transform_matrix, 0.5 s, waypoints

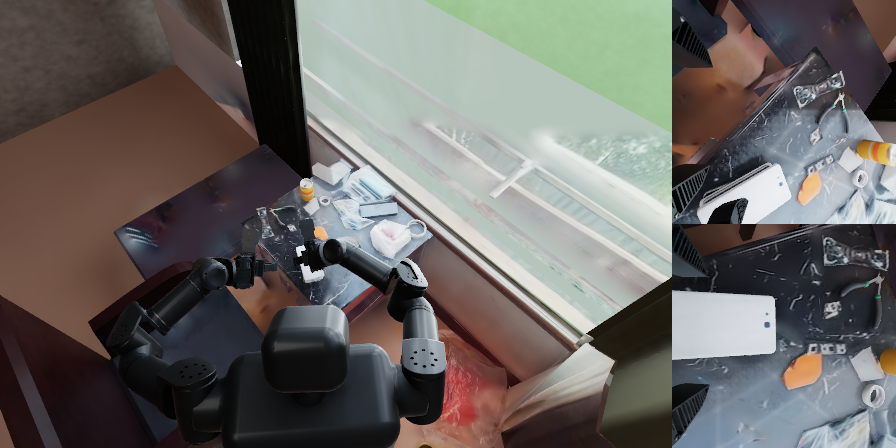R 570 3 88, 45 9 -89, 20 -98 0, 92. L 526 176 157, 56 -10 -82, -18 -98 0, 87. Camera -170 -42 1420, 55 -3 -83, -7 -100 0
right matrix: 0.872 0.205 0.445 0.570 0.183 -0.979 0.093 0.003 0.455 0.000 -0.891 0.088; gripper: 0.092
left matrix: 0.808 -0.180 0.560 0.526 -0.149 -0.984 -0.102 0.176 0.570 -0.001 -0.822 0.157; gripper: 0.087

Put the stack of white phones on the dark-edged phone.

right matrix: 0.868 0.213 0.448 0.554 0.187 -0.977 0.103 -0.009 0.459 -0.006 -0.888 0.128
left matrix: 0.808 -0.181 0.560 0.525 -0.149 -0.983 -0.102 0.176 0.569 -0.001 -0.822 0.157; gripper: 0.088
